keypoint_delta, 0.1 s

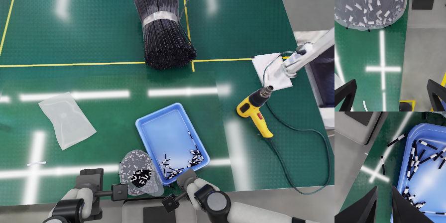R 99 756 -34, -8 100 0, -54 -4 84, 17. L -199 658 -48, -1 100 1, 7 1 -100, 89. Camera 852, 3 95 32, 100 -3 0

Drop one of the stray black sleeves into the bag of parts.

R491522498520500498509503501
